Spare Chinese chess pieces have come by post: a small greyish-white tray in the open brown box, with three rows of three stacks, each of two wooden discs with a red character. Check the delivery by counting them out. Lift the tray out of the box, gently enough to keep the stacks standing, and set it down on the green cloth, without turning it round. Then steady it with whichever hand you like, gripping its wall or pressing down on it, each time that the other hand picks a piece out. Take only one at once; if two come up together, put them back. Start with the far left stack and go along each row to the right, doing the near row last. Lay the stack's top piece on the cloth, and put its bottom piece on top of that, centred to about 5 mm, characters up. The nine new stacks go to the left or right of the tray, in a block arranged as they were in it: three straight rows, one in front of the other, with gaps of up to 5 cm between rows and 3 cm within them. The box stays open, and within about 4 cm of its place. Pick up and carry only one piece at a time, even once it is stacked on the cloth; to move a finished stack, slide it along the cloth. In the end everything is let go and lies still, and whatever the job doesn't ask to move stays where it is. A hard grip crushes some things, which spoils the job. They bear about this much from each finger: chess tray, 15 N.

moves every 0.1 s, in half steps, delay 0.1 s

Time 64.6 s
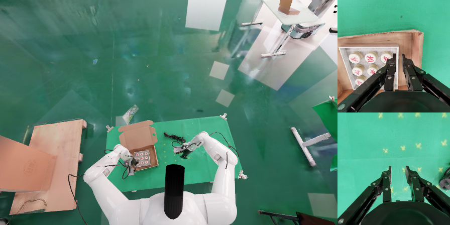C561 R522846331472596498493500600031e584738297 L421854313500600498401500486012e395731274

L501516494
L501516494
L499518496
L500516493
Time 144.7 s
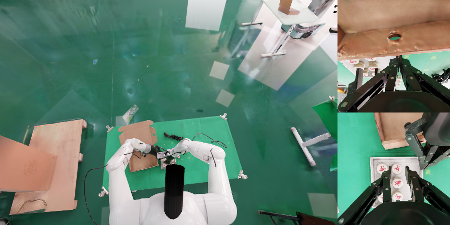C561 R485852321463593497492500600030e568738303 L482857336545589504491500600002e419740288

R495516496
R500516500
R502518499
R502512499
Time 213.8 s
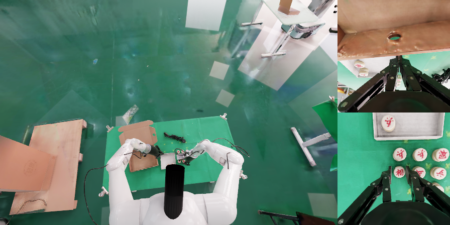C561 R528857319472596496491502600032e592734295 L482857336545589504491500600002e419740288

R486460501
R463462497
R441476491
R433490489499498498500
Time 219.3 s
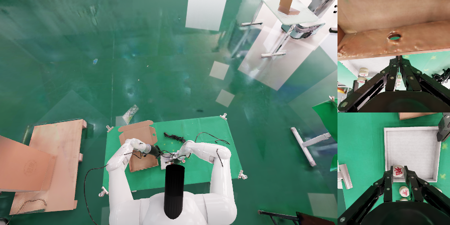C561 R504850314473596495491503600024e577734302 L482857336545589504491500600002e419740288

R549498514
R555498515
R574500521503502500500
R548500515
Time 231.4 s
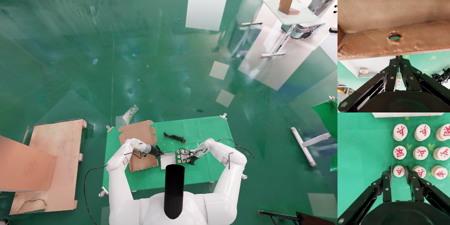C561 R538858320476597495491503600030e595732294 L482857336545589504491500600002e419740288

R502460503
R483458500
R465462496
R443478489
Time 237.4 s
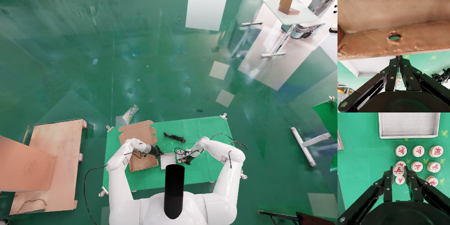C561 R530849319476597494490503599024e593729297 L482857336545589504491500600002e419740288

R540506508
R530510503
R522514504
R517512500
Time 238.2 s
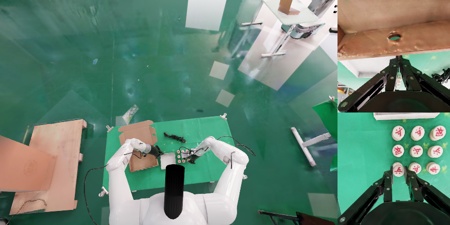C561 R539853321476597495491503600024e596730294 L482857336545589504491500600002e419740288

R498514497
R496516498
R496514495
R498508497
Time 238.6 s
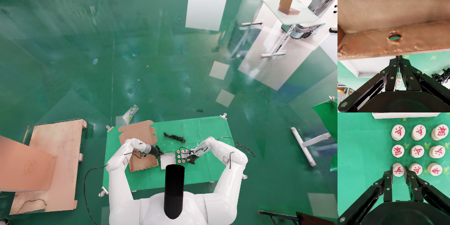C561 R539855321476597495492503600024e595731294 L482857336545589504491500600002e419740288

R499504498
R498504497
R498504497
R498504497
hold
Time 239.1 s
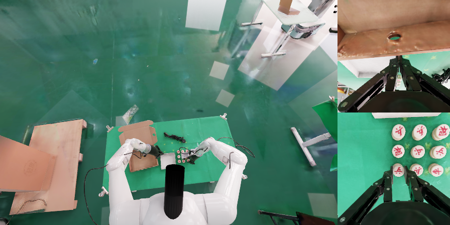C561 R539856321476597495491503600024e595731294 L482857336545589504491500600002e419740288

hold
hold
hold
R500500500500500500514 L500500500500500500524
R500500500500500500511 L500500500500500500524
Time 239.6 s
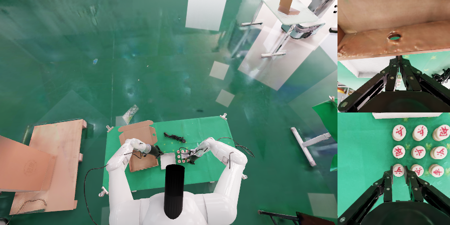C561 R538856321476597495491503600025e595731294 L482857336545589504491500600004e419740288

R500500500500500500507 L500500500500500500517
hold
hold
hold
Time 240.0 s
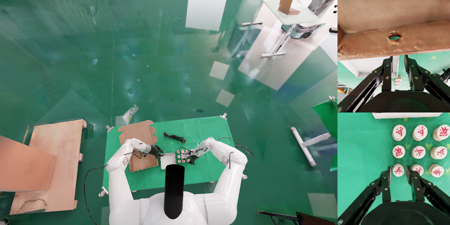C561 R538856321476597495491503600034e595731294 L482857336545589504491500600024e418739288

hold
R500492500 L497488500
R500486500 L494478499
R504470502 L487460502
R505460504 L481448504
R511450519502502503500 L479446505
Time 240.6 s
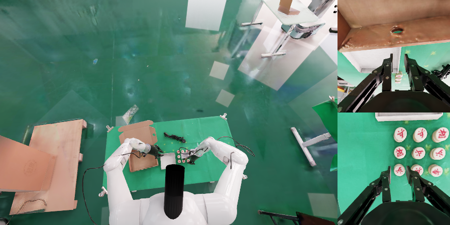C561 R538852320476597494491504600034e597729294 L482851335546589504491501600024e415737288

R518444532503502508500 L479450505
R525452538503504508500 L484464504
R525468534503504508500 L489476505
R518478524502504506500 L492486503
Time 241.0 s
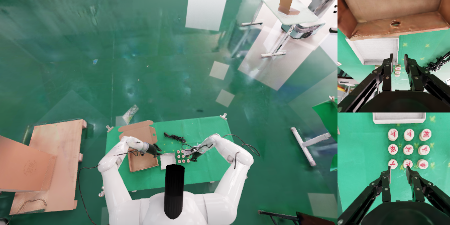C561 R541844325471596496491501600034e600725293 L479844335545589504491500600024e411732288

R514482519 L495492504
R510484517501502504500 L497496502
R507486517 L497498502
R509488513501502504500 L497498502
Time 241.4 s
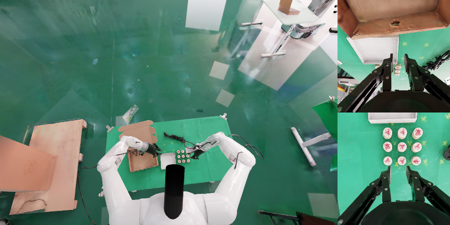C561 R543841329468595497492500600034e602724293 L479843335545589504491500600024e410732288

R508488511 L497498502
R509488513 L497498502
R507488510501502502500
R504488512
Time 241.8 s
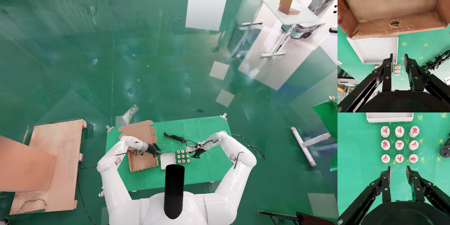C561 R545839331467594497492500600034e603723292 L479842335545589504491500600024e410731288

R503492508
R502496506
R501496502
R501496502
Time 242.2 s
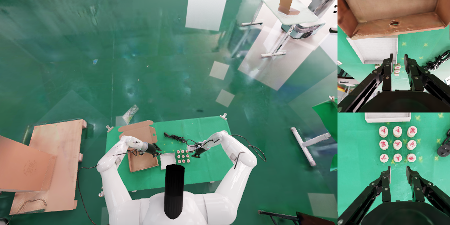C561 R545839332466594498493500600034e603723292 L479842335545589504491500600024e410731288

R500496503
R500496503
hold
hold
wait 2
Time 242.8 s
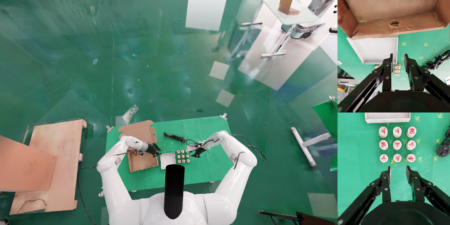C561 R545838332466594498493499600034e603723292 L479842335545589504491500600024e410731288

hold
hold
hold
hold
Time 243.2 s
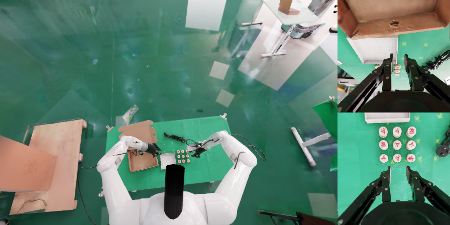C561 R545838332466594498493499600034e603723292 L479842335545589504491500600024e410731288

hold
hold
hold
hold
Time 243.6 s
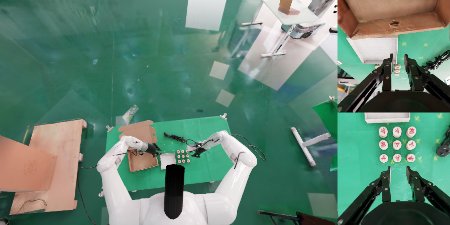C561 R545838332466594498493499600034e603723292 L479842335545589504491500600024e410731288

hold
hold
hold
hold
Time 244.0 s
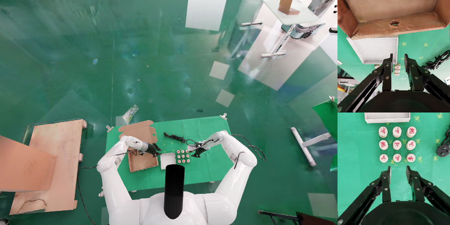C561 R545838332466594498493499600034e603723292 L479842335545589504491500600024e410731288

done
